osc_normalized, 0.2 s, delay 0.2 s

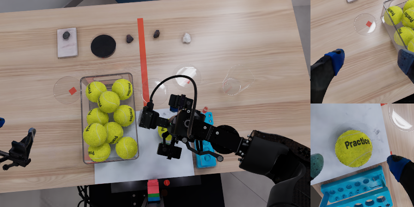R 226 -60 81, 14 15 -98, 94 -32 9, 90. L 240 305 207, 69 -29 -67, -39 -92 0, 73. Camera 128 -10 816, 22 -2 -97, -9 -100 0

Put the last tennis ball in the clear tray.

[0.004, -0.008, -0.061, 0.002, -0.002, 0.006, -1.00, 0.000, 0.000, 0.000, 0.000, 0.000, 0.000, -0.58]
